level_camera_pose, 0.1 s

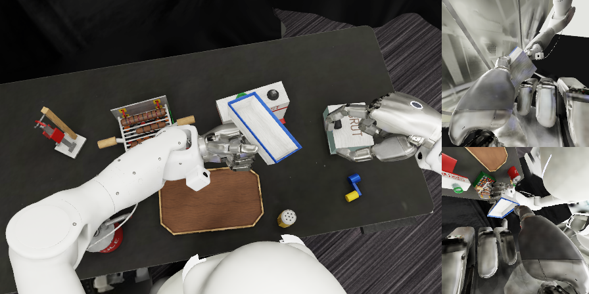R 208 671 223, -73 67 -15, 36 18 -92, 33, tips -42 -80 200, -40 -122 201, -17 -80 100, 3 -81 93, 21 -87 83. L 91 737 231, 65 -61 -46, 76 45 47, 67, tips -43 66 201, -44 148 201, -12 80 100, 8 81 93, 26 87 83. Camera 1070, 0 95 30, 100 0 0
R552668306427567485536518408033t500500500i500500500m500500500r500500500l500500500 L523684308565439454576545547067t500500500i500500500m500500500r500500500l500500500

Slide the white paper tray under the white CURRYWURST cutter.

L523684308564440453576545547024t500499500
